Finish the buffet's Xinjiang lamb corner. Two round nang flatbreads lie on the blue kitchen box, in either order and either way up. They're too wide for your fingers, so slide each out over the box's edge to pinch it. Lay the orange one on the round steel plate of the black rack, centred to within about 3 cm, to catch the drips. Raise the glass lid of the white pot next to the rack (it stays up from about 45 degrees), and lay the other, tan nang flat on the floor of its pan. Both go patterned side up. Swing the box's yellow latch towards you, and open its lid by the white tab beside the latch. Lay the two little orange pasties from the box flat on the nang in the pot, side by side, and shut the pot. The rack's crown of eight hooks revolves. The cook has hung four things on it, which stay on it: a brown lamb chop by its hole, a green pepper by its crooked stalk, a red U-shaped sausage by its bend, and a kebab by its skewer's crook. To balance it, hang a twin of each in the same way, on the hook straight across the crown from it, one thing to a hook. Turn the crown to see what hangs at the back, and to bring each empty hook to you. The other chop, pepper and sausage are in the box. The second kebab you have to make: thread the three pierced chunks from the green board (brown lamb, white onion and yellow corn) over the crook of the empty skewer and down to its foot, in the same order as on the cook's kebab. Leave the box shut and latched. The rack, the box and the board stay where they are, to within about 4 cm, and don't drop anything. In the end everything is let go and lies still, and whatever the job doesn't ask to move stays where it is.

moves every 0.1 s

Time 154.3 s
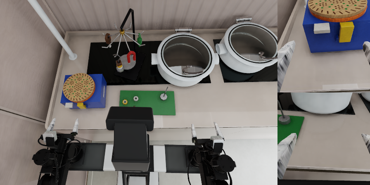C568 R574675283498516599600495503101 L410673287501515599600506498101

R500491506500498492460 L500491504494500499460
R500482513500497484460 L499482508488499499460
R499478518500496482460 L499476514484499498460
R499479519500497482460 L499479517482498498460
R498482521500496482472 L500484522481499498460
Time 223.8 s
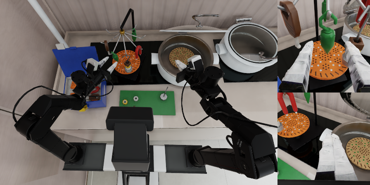C568 R539638346453520586588499548000 L465649354556503582582500443048

hold
hold
hold
hold
L493499488
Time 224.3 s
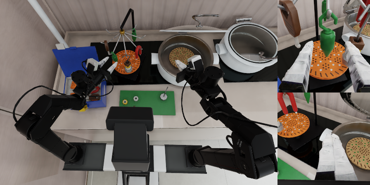C568 R539638346453520586588499548000 L465650354556504582582500443048

L485499477
L479500469498502502500
L476497467498504505500
L478498473498505508500
L481498480497506509500
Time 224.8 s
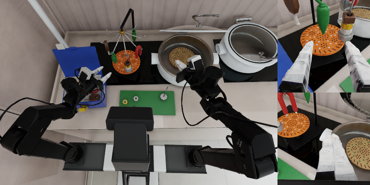C568 R539638346453520586588499548000 L457654341562515577577504437048

R490500510501494501500 L484500486496507509500
R480501521502487502500 L485500490497506508500
R476503530502484502500 L487498493498505508500
R476504532502484502500 L488501493497506509500
R476501531503484502500 L489501493496506509500
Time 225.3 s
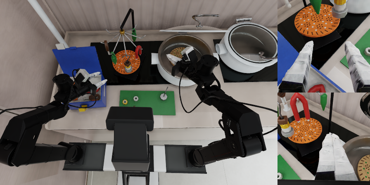C568 R528638355432516572573501568000 L452659336568533566567510426048

R475501531504484502500 L489501494496505508500
R473502529503486502500 L490501494497506508500
R471503528503488502500 L491502494497506508500
R481501517502493502500 L493500498498503505500
R478501510501497501500 L493500497498503505500
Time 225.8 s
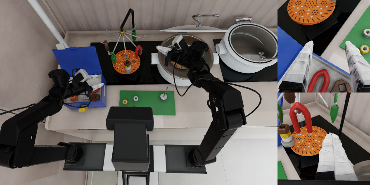C568 R518640366420511559559500581000 L449662333569546556557513419048

R472500507 L493503495496505507500
R476499504 L492505494495506508500
R489502502 L491505495496506508500
R498501502 L491507494495506509500
L491508494494506509500
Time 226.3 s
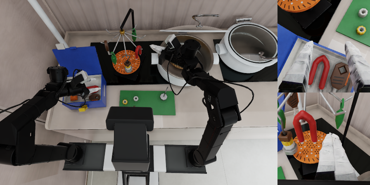C568 R511639367419510558558499582000 L445665329567560544545515412048

L491508494494507509500
L490509494493507510500
L489511493492508511500
L489511493493508512500
L488513492492509512500
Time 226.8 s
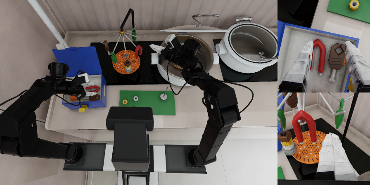C568 R511639368419510558558499581000 L440670324559576528528513405048

L488514491491510513500
L489514492491509513500
L491512493492508511500
L494510494494507508500
L497506497496504504500
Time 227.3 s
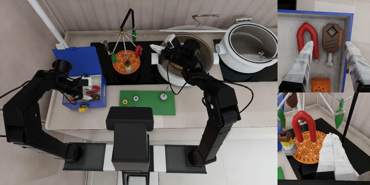C568 R511639368419510558558499581000 L435675320546588512514506401048

L498505497497503504500
L497504497497504505500
L497504496497505505500
L497505496497505505500
L496505496497504506500
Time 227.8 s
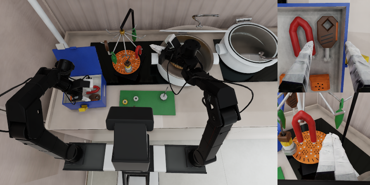C568 R511639368419510558558499581000 L433677318539592504507502400048

L498504497497503504500
L500502499499502502500
hold
hold
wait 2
R498500500 L503508502499499505500
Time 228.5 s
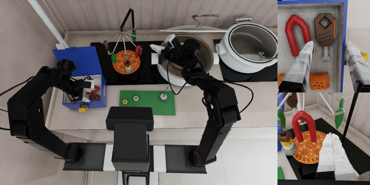C568 R511639368419510558558499581000 L433678318536593502505500400048

R495500500 L505516504499497510500
R489500502 L507519503499498508500
R482500502 L506520500498500505500
R478501503 L503519497498500503500
R478500503 L502518497
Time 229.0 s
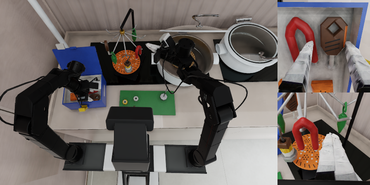C568 R505639370420510559559499581000 L434685321525597505508503400048

R485500501 L501511496
R492500499 L500509494497500500500
R497500496500501500500 L500509494496500500500
R497500494500502500500 L500509494496500501500
R495500489500504500500 L499509495496500501500
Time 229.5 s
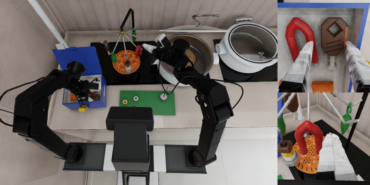C568 R502640370420511560560499580000 L434685321525597506508504400048

R495497485500506500500 L500509494496500500500
R491497479500507500500 L500509494496500500500
R488498476501509500500 L499509494496500501500
R484499475500509500500 L499509494496500501500
R482500475500509500500 L500509494496500501500
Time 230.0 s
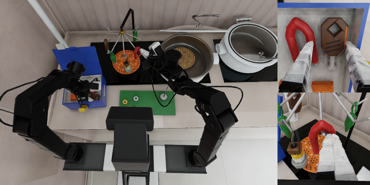C568 R498640363432511572573499569000 L434685321525597507508505400048

R480498477500509501500 L500509494495500501500
R479498478500509501500 L500509494495500500500
R477498481501509500500 L500509495496500500500
R476499483501508500500 L500509495496500501500
R474500486500509500500 L499509495496500501500
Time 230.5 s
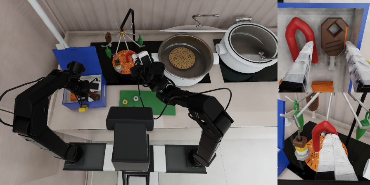C568 R489639354450510586586498551000 L434685321525597507508505400048

R473501489500509500500 L500509495496500501500
R471500491500509500500 L500509495496500500500
R471500494500509500500 L500509495496500500500
R470500497500509501500 L500509495496500501500
R471500499500510501500 L499509494496500501500
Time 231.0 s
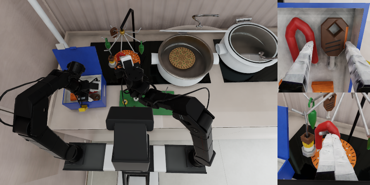C568 R477639353467510594594499533000 L434685321525597507508505400048

R477500499500507500500 L500509494496500501500
R483500499500504500500 L500509494495500501500
R492499500 L500509494496500500500
R496498499 L500509495496500500500
R499499498 L500509495496500501500
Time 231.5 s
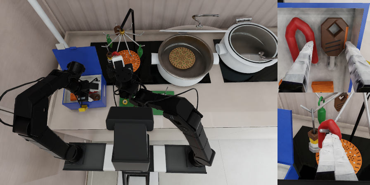C568 R472640353473510596596499527000 L434685321525597507508505400048

R500499496 L499509495496500501500
R500499486500498500500 L500509494496500501500
R499500478 L500509494496500501500
R500498476500497500500 L500509494495500501500
R501498480500497500500 L500509494495500500500
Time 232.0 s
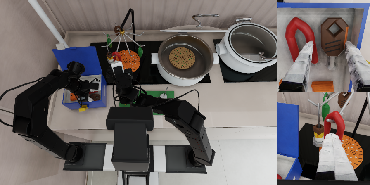C568 R471640346471510595595499530000 L434685321525597507508505400048

R506499487500497500500 L500509495496500500500
R510499491500496500500 L500509495496500501500
R522499495500492500500 L499509495496500501500
R532498497500489500500 L500509495496500501500
R541498504500490500500 L500509495496500501500
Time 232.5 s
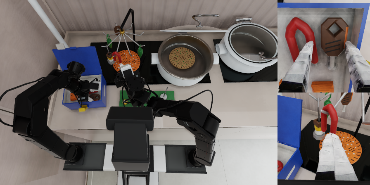C568 R479640342457510590590500543000 L434685321525597507508505400048

R540498507500490500500 L500509495496500500500
R537501509500491499500 L500509495496500500500
R535500510500492499500 L500509495496500501500
R531500513501492499500 L499509495496500501500
R530499515501492500500 L500509494496500501500
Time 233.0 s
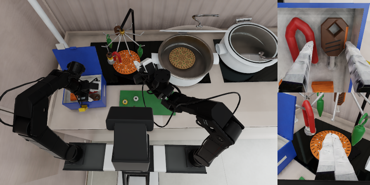C568 R493639346441510580581499559000 L434685321525597507508505400048

R524501514500494500500 L500509494496500501500
R520500513500495499500 L500509494496500500500
R510500511500497499500 L500509494495500501500
R505499511500499500500 L500509494495500501500
R494498513 L500509495496500500500
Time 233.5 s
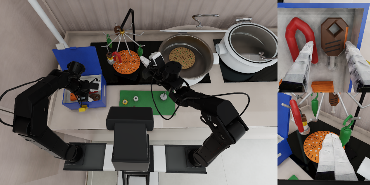C568 R499639352436510576577499564000 L434685321525597506508505400048

R488501516 L500509495496500500500
R487502515 L500509495496500501500
R489501511 L499509495496500501500
R494499506 L500509495496500501500
R497499502 L500509495496500501500
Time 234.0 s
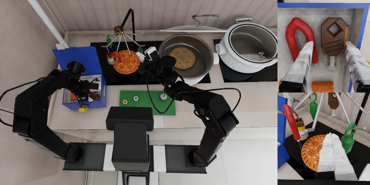C568 R495639358436510576577499564000 L434685321525597507508505400048

R495499497500502500500 L500509495496500500500
R492500494500504500500 L500509495496500500500
R486500490500505500500 L500509494496500501500
R484500489500507500500 L499509494496500501500
R479501488500508500500 L500509494495500501500
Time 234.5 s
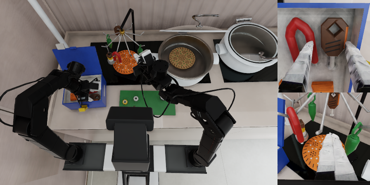C568 R491640355446511583584499555000 L434685321525597507508505400048

R475500488500509500500 L500509494495500501500
R473500489500509500500 L500509495496500500500
R472499490500508500500 L500509495496500500500
R481499493500504500500 L500509495496500501500
R483500496500504500500 L499509495496500501500
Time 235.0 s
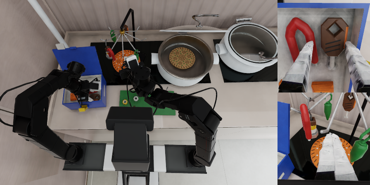C568 R481639352459511591591499541000 L434685321525597506508505400048

R485500499500506500500 L500509495496500500500
R483500498500505500500 L500509495496500501500
R486501497500503500500 L499509494496500501500
R490500499500503501500 L500509494496500501500
R491500499500503500500 L500509494496500501500
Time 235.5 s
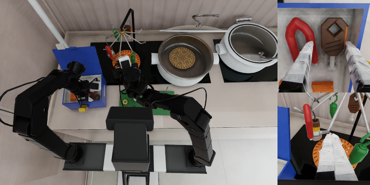C568 R476639352468510594595499533000 L434685321525597506508505400048

R490500499500502500500 L500509494496500501500
R490500499500502500500 L500509494496500500500
R491500500 L500509494496500500500
R494500499500501500500 L499509494496500501500
R497500499 L499509494495500501500
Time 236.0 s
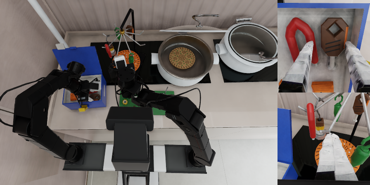C568 R473639353471510595596499529000 L434685321525597507508505400048

R498500498 L500509494495500501500
R498500498 L500509495496500501500
R498500498 L500509495496500500500
R498500498 L500509495496500500500
L500509495496500501500
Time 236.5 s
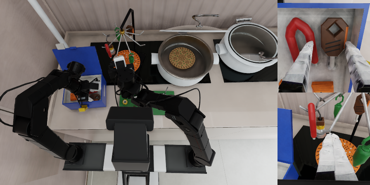C568 R473639352471510595596499529000 L434685321525597507508505400048

L499509495496500501500
L500509494496500501500
L500509495496500501500
L500509494495500501500
L500509494496500500500
L500509495496500500500
L499509495496500501500
L499509494496500501500
L500509495496500501500
L500509494495500501500
R501500493 L500509494496500500500
R501500487500499500500 L500509495496500500500
R501500488 L499509495496500501500
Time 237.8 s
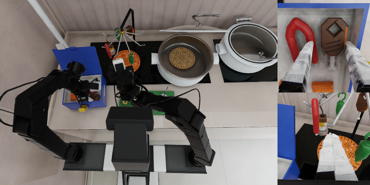C568 R472640350470511595595499530000 L434685321525597507508505400048

R502497490 L499509494496500501500
R503497491501499500500 L500509495496500501500
R501498490 L500509494495500501500
R502499491 L500509494495500501500
R501499492 L500509495496500500500
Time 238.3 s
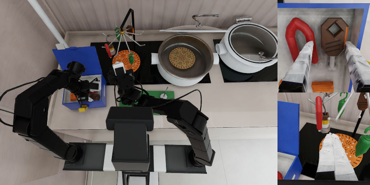C568 R472640345469510594595499531000 L434685321525597507508505400048

R502499492 L500509495496500500500
R502498492 L499509495496500501500
R502498495 L499509494496500501500
R502498498 L500509495496500501500
R502498500 L500509494496500501500
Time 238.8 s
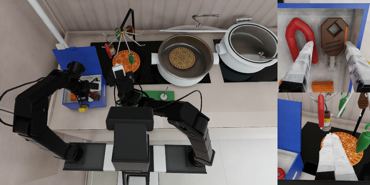C568 R472640343469510594595499532000 L434685321525597507508505400048

R502498500 L500509494496500501500
R502498500 L500509494496500501500
R502498500 L500509494496500501500
R502499500 L500509494495500500500
L500509494495500500500
L499509495496500501500
L499509495496500501500
L499509495496500501500
L500509495496500501500
L500509495496500500500
L500509495496500500500
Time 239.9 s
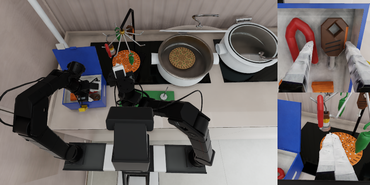C568 R472640343469510594595499532000 L434685321525597507508505400048

R506498486 L499509495496500501479
R512496473 L499509494495500501479
R508496477 L499509495496500501487
R514497487499497500500 L498508497497500501500
R524501494498497499500 L498508497497499501500
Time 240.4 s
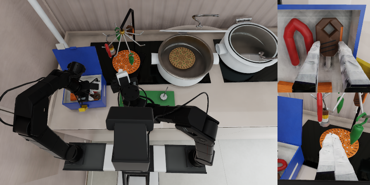C568 R477639335467511594594499533000 L435685320526596505508503400028

R534500501 L498508497497499501500
R538498506499498500500 L498508497497500501500
R539500509498498499500 L498508497497500501500
R526501506 L498508497497500501500
R525500506499499500500 L498498497497500501500
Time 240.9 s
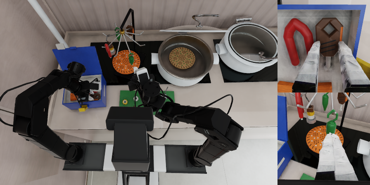C568 R493637337465512593594499535000 L435685320526596505508503400028

R529503506498497499500 L499488497497499501500
R540501510498499499500 L499480499
R529498507 L500482503
R528500506499499500500 L503481503504497497500
R531503507498497499500 L506478503506494494500
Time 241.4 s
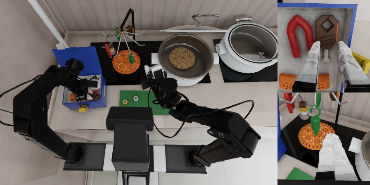C568 R506638339459515590591499542000 L435679319526596503511501401028

R538501509498499499500 L507473503507493492500
R538498509498499499500 L508475504509492491500
R539500509 L509479505510490490500
R533501508499500499500 L507484503509492492500
R532501507499499499500 L507485501509492491500
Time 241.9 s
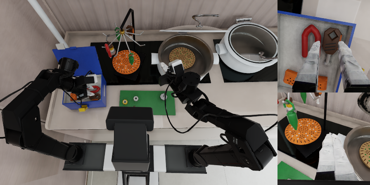C568 R523638342456517588589499545000 L439671322538590519525510404028

R534502508498498499500 L510484502510491489500
R529500507 L507487500508494492500
R530500507498500499500 L508485500508493492500
R532501507498498499500 L511483502509490489500
R527499507 L508487500508495492500
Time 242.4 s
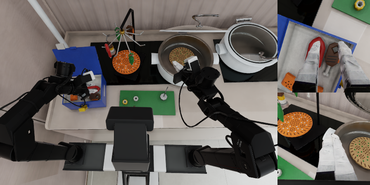C568 R537639345454521586588499548000 L444665324548580537542516411028

R512497504 L508487498508495492500
R501498500 L510485501509491490500
L512483501511490488500
L512482500511491488500
L512483499511491489500
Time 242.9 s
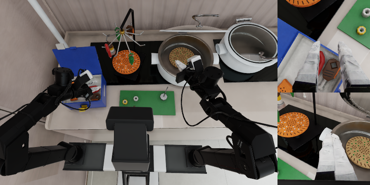C568 R539638345454521586588499547000 L448659327553564555559519422028

L512483500511491489500
L513483499510492489500
L512484499510492489500
L513484499510492488500
L513485499510492488500
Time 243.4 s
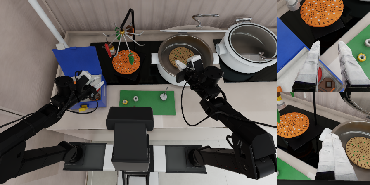C568 R539638345454521586588499547000 L453652329551543574576517438028

L514486499510492489500
L514486499509492489500
L515487499508493489500
L515488500509493489500
L515491501508493489500
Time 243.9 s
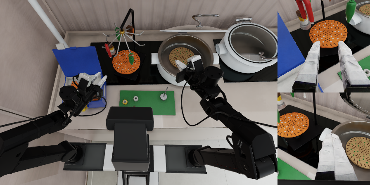C568 R539638345454521586588499547000 L458643331543519588589510455028

L516494501507493490500
L517494505506493491500
L518495508506494491500
L513500506503497495500
L511505508
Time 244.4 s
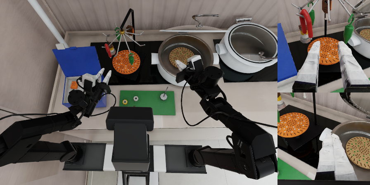C568 R539638345454521586588499547000 L463638333534504594594501466028

L507504510499500500500
L505501512
L503500511500499499500
L502499510
L502499509501499499500
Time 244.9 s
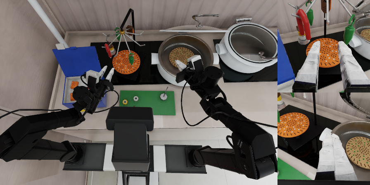C568 R539638345454521586588499547000 L465639337534504594594501466028

L502499509
L503500509
L501500506
L500500503
hold
